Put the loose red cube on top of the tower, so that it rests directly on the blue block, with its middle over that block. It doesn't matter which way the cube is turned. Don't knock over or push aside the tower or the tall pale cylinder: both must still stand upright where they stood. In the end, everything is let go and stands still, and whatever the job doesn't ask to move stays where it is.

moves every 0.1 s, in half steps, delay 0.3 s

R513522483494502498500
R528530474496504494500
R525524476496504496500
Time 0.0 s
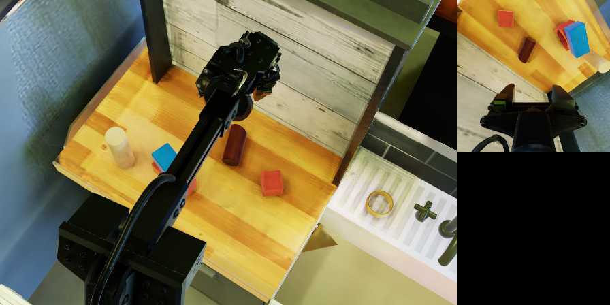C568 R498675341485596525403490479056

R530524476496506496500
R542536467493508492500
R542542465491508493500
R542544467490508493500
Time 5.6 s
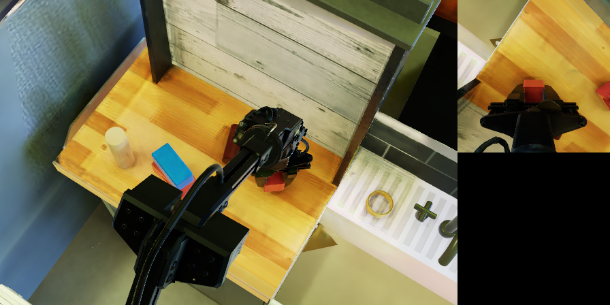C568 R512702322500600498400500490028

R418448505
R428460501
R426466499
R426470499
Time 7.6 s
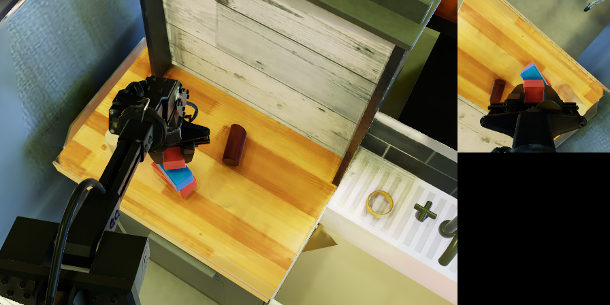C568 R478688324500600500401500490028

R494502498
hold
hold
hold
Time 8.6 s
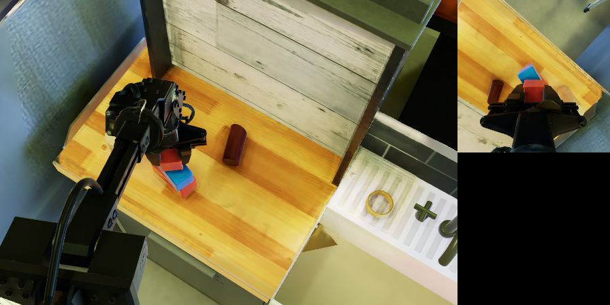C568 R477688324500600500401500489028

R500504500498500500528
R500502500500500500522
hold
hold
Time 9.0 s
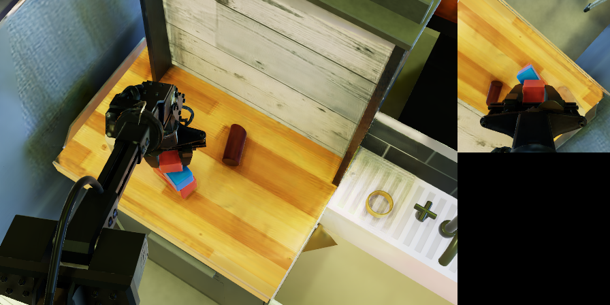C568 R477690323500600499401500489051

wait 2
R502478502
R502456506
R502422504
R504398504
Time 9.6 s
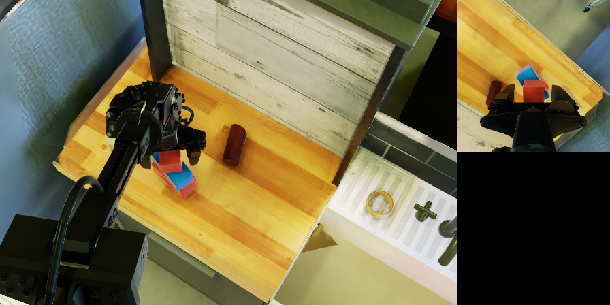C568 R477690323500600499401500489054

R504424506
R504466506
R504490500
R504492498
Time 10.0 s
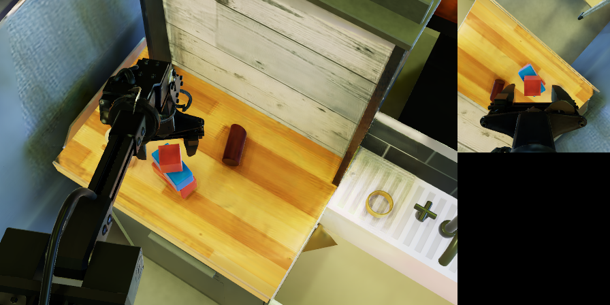C568 R477677324500600497401499489054

R504492498
R504494500
R504494500
R502496500
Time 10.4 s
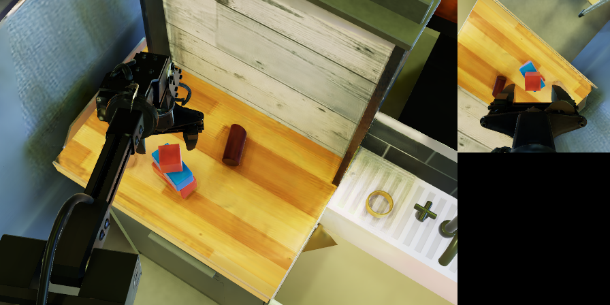C568 R477677323499600497401499489054

hold
hold
hold
hold
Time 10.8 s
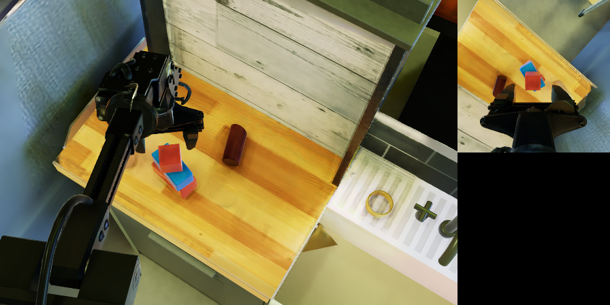C568 R477676323500600497401499489054

hold
hold
hold
hold
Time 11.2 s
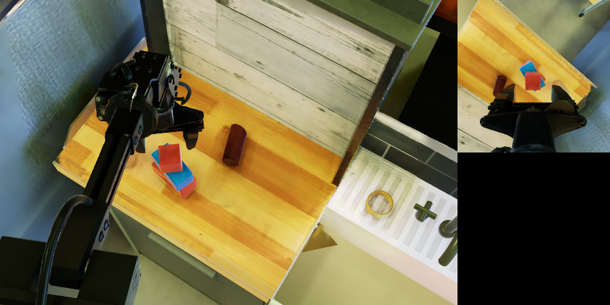C568 R477676323500600497401499489054

hold
hold
hold
hold
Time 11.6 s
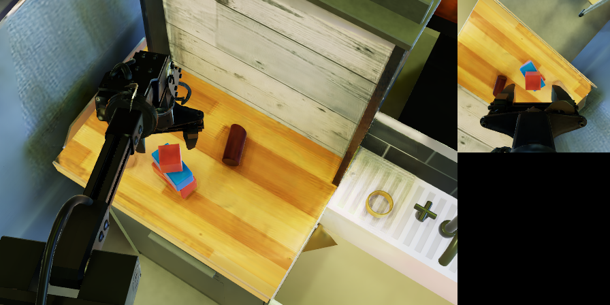C568 R477676323500600497401499488054

hold
hold
hold
hold
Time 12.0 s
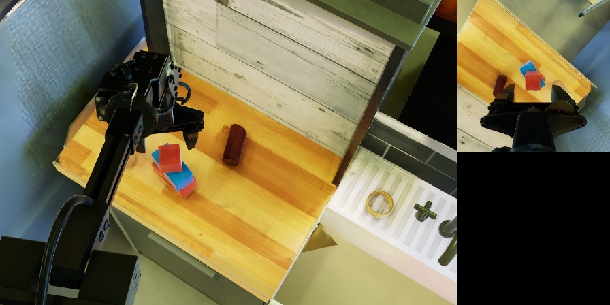C568 R477676323500600497401499488054

done
